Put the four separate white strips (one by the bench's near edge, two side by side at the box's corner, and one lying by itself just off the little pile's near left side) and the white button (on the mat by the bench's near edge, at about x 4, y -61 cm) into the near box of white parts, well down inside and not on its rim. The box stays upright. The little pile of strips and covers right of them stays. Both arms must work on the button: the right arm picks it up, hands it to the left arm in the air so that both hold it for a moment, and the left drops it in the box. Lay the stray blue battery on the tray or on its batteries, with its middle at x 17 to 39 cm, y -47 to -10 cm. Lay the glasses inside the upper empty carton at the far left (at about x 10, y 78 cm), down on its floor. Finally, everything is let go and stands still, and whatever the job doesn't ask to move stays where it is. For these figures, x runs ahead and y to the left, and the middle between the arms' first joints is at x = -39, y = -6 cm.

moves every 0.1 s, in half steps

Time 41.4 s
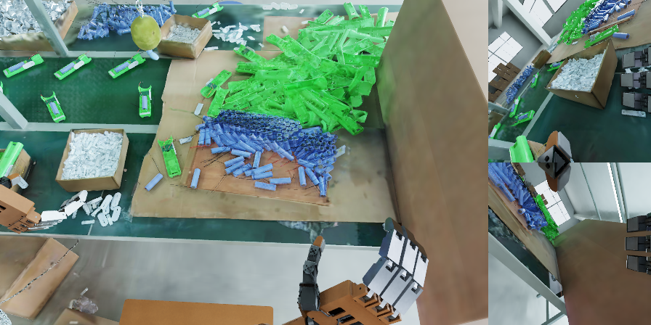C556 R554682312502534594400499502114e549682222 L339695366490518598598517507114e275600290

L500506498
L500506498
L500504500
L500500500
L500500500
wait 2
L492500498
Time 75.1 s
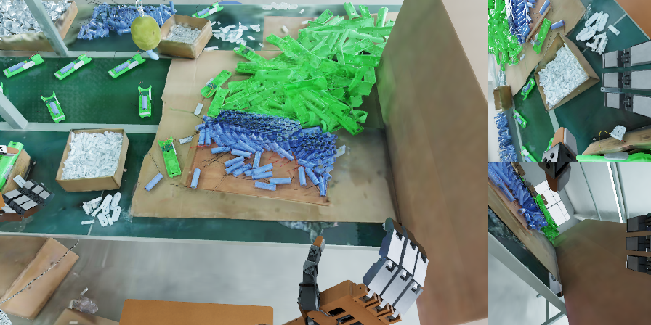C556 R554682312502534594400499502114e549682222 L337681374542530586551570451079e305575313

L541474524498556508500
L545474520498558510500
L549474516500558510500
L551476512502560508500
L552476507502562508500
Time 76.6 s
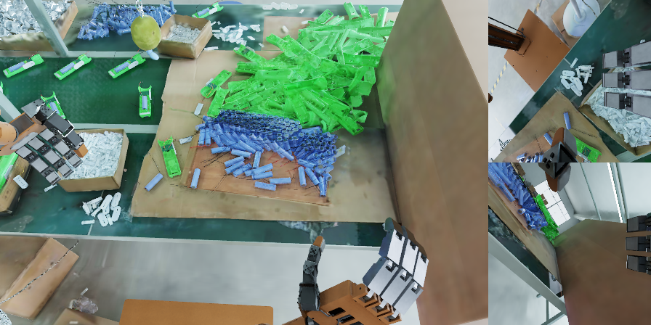C556 R554682312502534594400499502114e549682222 L381673371569558456432572488079e327558314

L532510496520552509500
L526510499520548507500
L518512501516542505500
L514512501514538503500
L510540506510530504500e499528514
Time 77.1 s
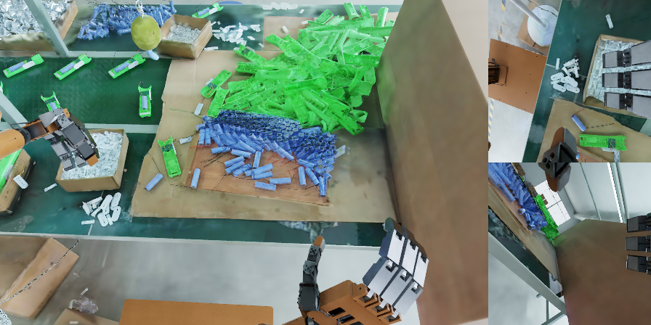C556 R554682312502534594400499502114e549682222 L387676371545569443431567528079e327559314

L508568510508524504500e505552526
L504546504504514502537
L500512500500504500537
L500498502500500500509
hold
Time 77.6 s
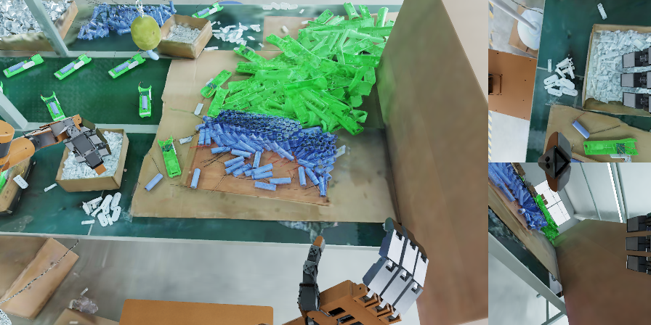C556 R554682312502534594400499502114e549682222 L388684371539571441433566535115e327564317

hold
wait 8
L498458502498500506500
L498416504497500512500
L480432503494500510500
L460466494494500510500
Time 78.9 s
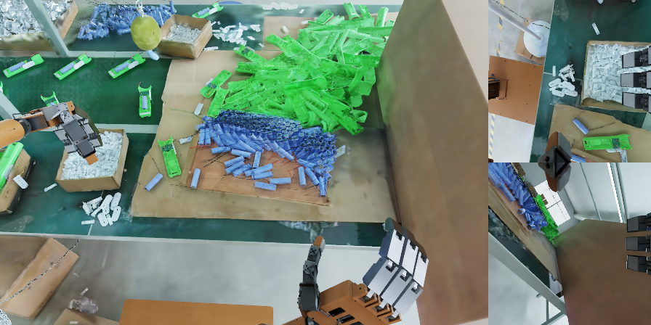C556 R554682312502534594400499502114e549682222 L386672372534572439429562534115e329554312

L421486480492502510500
L393490473492504508500
L393500475494502508500
L405508477494502510500
L415518478494502510500
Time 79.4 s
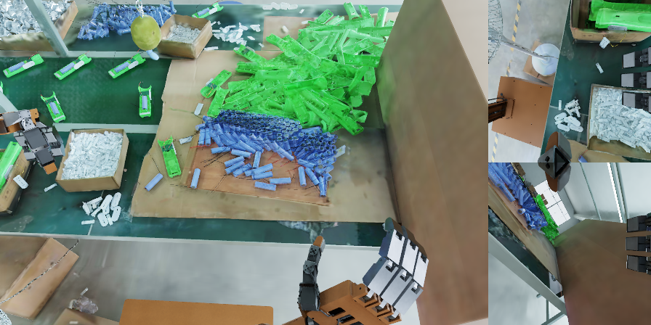C556 R554682312502534594400499502114e549682222 L358673365524570433423556531115e316549304

L423522480494502508500
L457548488
L492570498
L500576498
L500574498
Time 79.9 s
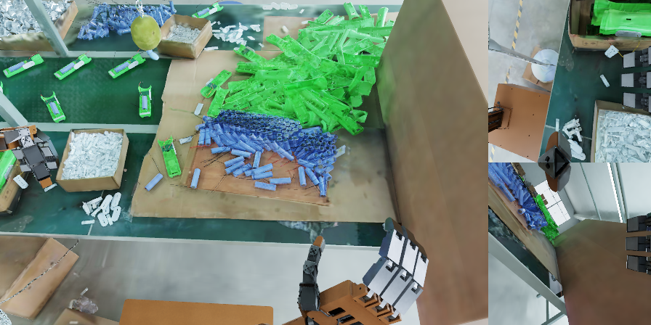C556 R554682312502534594400499502114e549682222 L350688363521570432422554531115e311558308

L500560498
L500548498
L498530500
L498518500
L500508500
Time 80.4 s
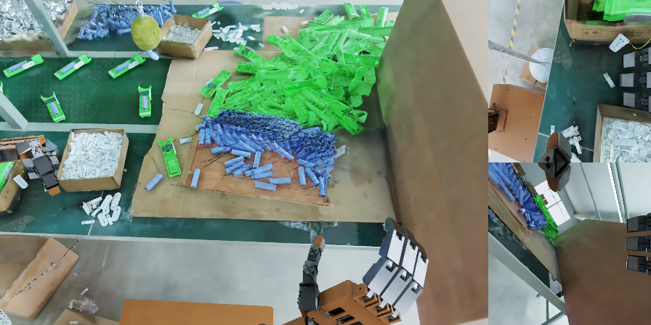C556 R554682312502534594400499502114e549682222 L350697363521570431422554531115e310567312

hold
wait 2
L502502500
L502504500
L502504500
L502504500
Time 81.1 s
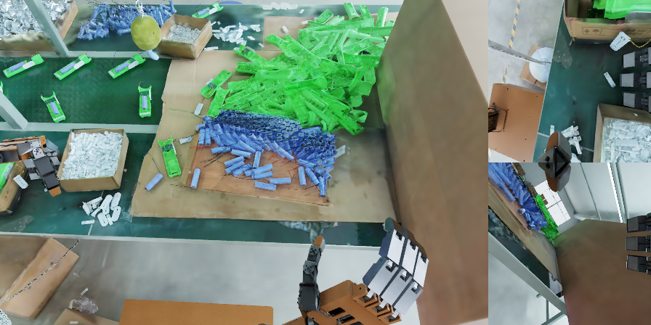C556 R554682312502534594400499502114e549682222 L351698363521570431422554531115e310568312

L502504500
L502504500
L504504500
L502504500
L500504500
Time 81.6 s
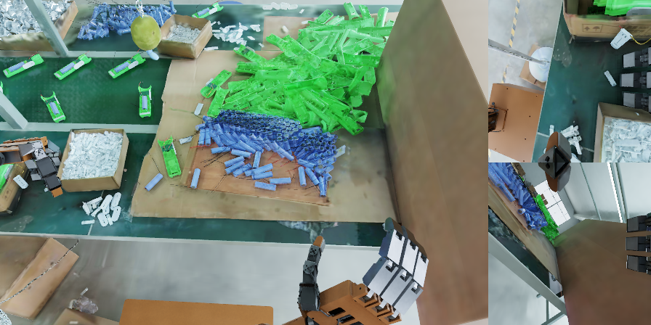C556 R554682312502534594400499502114e549682222 L351699363521570431422554531115e311569313

L500504500
L500504500
L500504500
L500506500
L500500500
